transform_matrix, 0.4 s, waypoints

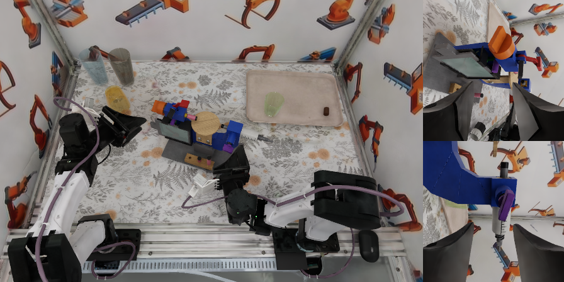R 217 -90 188, 99 15 -2, 2 2 100, 51. L 302 208 214, 81 -53 -26, 3 -40 92, 48. Camera -172 7 954, 49 -2 -87, -1 -100 2
right matrix: -0.149 0.017 0.989 0.217 0.989 0.024 0.148 -0.090 -0.021 1.000 -0.020 0.188; gripper: 0.051
left matrix: 0.589 0.031 0.807 0.302 0.747 -0.402 -0.530 0.208 0.307 0.915 -0.260 0.214; gripper: 0.048

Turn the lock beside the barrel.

right matrix: -0.188 0.006 0.982 0.218 0.982 0.004 0.188 -0.079 -0.003 1.000 -0.007 0.199; gripper: 0.050
left matrix: 0.562 -0.012 0.827 0.321 0.822 -0.101 -0.560 0.171 0.090 0.995 -0.047 0.215; gripper: 0.049
